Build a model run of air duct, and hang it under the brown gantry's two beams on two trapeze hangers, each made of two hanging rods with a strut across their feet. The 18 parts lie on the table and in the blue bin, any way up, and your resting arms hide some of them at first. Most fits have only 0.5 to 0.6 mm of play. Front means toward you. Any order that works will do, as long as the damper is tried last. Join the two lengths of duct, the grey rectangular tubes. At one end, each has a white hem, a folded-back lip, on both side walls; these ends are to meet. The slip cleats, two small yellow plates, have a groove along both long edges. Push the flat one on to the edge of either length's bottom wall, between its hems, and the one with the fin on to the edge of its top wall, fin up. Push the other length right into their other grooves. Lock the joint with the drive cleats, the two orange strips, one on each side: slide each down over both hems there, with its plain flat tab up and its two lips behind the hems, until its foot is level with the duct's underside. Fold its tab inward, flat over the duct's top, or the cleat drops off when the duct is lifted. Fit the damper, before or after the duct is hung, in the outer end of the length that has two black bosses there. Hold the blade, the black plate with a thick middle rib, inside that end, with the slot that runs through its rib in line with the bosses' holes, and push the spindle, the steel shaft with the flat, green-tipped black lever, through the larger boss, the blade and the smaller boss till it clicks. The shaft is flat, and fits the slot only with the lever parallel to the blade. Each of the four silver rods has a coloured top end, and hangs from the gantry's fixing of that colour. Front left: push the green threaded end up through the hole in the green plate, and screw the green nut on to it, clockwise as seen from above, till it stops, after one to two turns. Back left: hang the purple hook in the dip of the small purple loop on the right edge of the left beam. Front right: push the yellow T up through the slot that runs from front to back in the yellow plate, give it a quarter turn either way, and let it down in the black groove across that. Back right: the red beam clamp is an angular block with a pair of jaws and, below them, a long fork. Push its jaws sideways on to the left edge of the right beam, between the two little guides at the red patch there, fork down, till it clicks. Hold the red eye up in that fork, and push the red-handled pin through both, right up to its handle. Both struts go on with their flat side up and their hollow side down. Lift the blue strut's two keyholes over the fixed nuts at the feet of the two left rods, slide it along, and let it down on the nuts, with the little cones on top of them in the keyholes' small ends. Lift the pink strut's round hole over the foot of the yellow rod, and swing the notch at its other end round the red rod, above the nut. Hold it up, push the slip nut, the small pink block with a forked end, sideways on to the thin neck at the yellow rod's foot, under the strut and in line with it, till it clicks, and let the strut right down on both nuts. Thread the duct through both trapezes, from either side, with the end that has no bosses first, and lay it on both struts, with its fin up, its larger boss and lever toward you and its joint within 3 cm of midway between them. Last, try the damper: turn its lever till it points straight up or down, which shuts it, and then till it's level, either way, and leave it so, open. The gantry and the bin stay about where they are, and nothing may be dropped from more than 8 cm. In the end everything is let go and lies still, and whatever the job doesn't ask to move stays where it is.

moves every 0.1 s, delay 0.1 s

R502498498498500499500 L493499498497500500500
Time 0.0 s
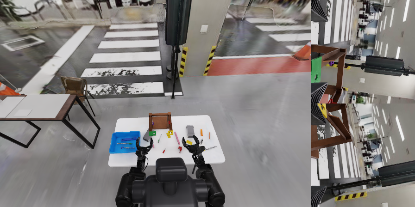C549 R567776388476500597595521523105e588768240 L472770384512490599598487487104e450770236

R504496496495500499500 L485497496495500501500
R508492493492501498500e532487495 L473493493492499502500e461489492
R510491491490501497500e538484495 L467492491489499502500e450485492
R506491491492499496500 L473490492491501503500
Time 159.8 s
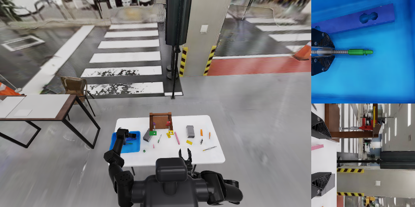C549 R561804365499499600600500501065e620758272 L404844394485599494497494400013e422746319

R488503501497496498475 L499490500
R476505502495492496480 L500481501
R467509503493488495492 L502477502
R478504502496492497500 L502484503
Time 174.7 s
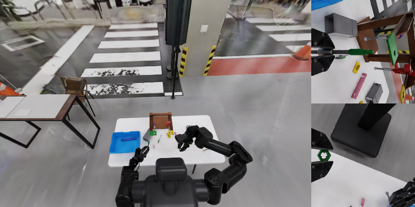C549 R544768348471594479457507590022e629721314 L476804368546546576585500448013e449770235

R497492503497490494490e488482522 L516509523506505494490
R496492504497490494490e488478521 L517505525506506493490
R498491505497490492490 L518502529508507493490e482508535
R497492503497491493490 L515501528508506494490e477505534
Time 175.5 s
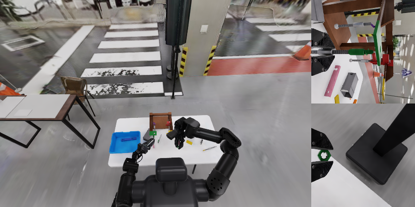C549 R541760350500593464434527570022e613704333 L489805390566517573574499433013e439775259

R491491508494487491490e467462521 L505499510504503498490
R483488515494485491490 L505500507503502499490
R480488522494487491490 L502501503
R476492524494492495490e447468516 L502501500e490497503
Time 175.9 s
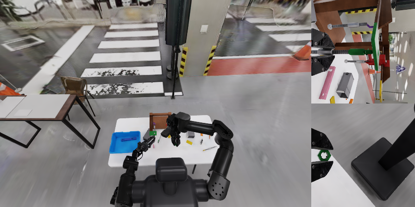C549 R536757353516589457426540554022e601693340 L490804393568513572572500431013e436775264

R475496527496497498490 Le488497503
R478498525497499499490 L501502499
R475501522498502503490e466496506 L502501499
R474503524499505506490
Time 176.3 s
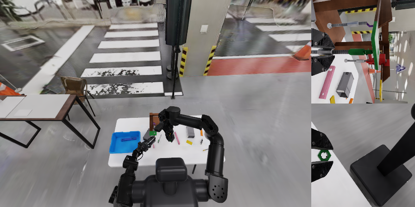C549 R525755362521586453424544547022e582687344 L491805393569513572572501431013e434774265

R475505524499506506490
R472508522499507508490
R470508522500509511490e481510503 Le491497502
R476507519500509509490e486506501 Le491497503
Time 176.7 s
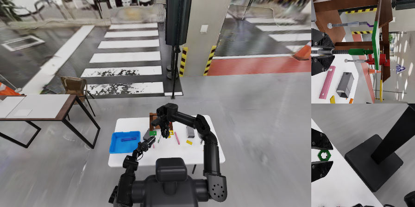C549 R514757371507587451424537553022e573690346 L491805393568513572572500431013e434774265

R480508520501510509490
R474510521501511512490
R483507514501508508490
R482508513501508508490
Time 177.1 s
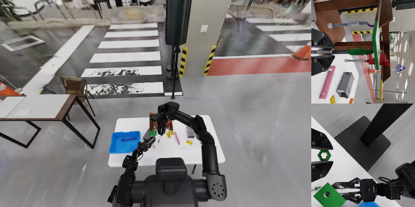C549 R504761380487587453428524565022e570694347 L491805393569513572572500431013e432774266

R477509517502511512490
R485508511501508508490
R489506509501508507490
R485506512502509509490
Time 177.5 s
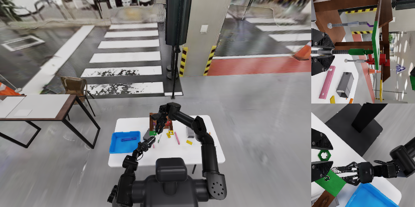C549 R497764385470586458434513574022e571698347 L491805393568513572572500431013e432773266

R487508510501508508490
R488507507501507507490
R490505505501506506490
R493504504500505505490 Le495498502
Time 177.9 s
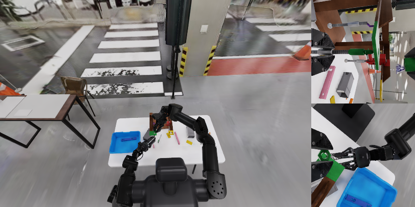C549 R493767389457583464441505581022e574700347 L491805393568513572572500431013e431773266

R493503503500504504490 Le495498502
R494503503500504503490
R496502501500502502490
R496502501500502503490
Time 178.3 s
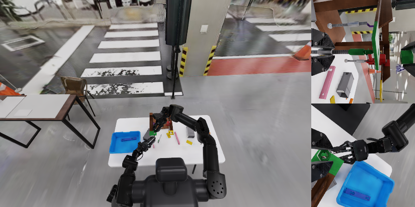C549 R491768391452581467445502584022e576702347 L491805393568513572572500431013e430773266

R494502503501504504490
R495503502501503503490
R497501499
R498500499
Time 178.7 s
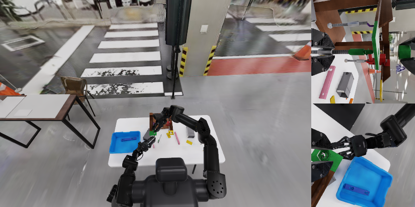C549 R489769392448580469448499586022e577703347 L491805393568513572572500431013e430773266

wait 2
L500497500
L500495500
L500492500
L500492500
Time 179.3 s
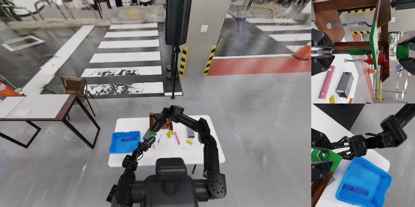C549 R489768392448580469448499586022e577703347 L491803393569514572572500431013e430773266

L500494500
L500494500
L499493500
L499493500
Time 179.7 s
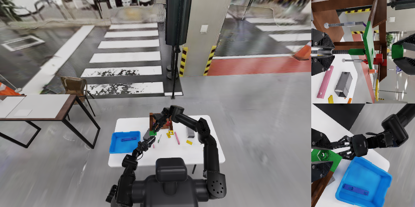C549 R489768392448580469448499586022e577703347 L491802393569514572572500431013e429773265

L499493500
L499492500
L500493500
L500493500
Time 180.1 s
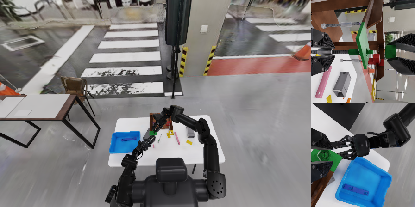C549 R489768392448580469448499586022e577703347 L491799393569514572572500431013e428772265

L500493500
L499494500
L499494500
L499494500
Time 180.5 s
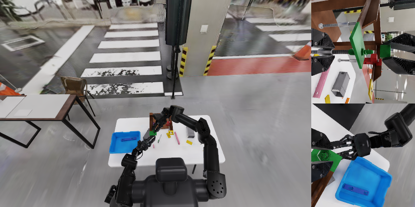C549 R489768392448580469448499586022e577703347 L491797393569513572572500431013e428772265

L500495500
L500498500
hold
hold
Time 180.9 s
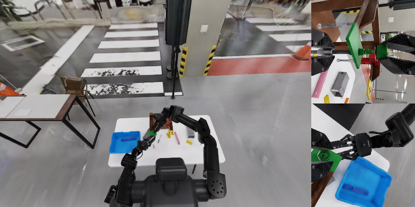C549 R489769392448580469448499586022e577703347 L491796393568513572572500431013e427772264

R500501500
hold
R500503500
R500504500
R500505500
R501505500499501500490
R501504500
R501503500
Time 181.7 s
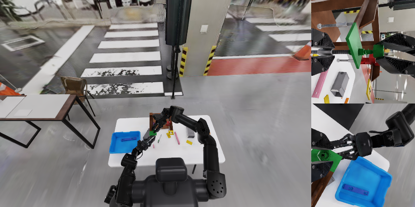C549 R489770392447579469449500586022e577704347 L491796393568513572572500431013e427772264

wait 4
R501502500
R500502500
R500503500
R500503500
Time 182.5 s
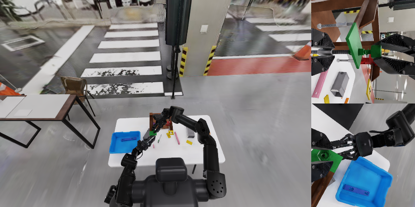C549 R489771392447579469449500586022e577704347 L491796393568513572572500431013e427772264

R500504499
R499504499
R499504500
R500504500
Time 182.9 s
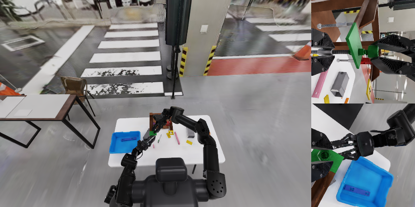C549 R489772392447579469449500586022e577705347 L491796393568513572572500431013e427772264

R500504499
R500504499
R500503500
R500503500
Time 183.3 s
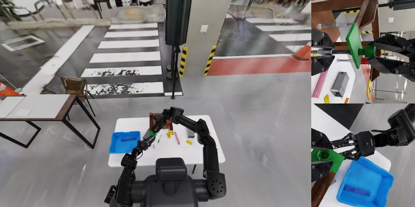C549 R489774392447579469449500586022e576706347 L491796393568513572572500431013e427772264

R500504500
R500504500
R500503500
R500500500
